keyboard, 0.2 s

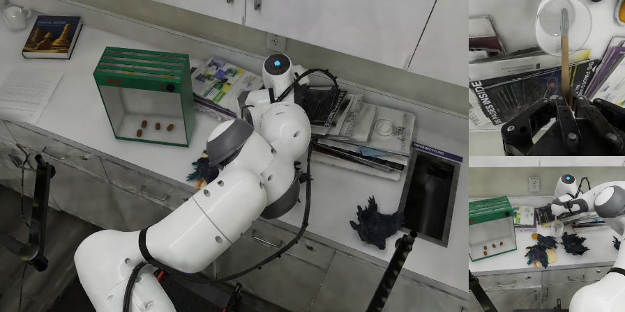R 161 1083 1018, 15 90 40, -92 -3 39, 12. Camera 1227, 0 80 60, 100 0 0

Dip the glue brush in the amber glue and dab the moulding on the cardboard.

> r40 w1 i2 l1 x12
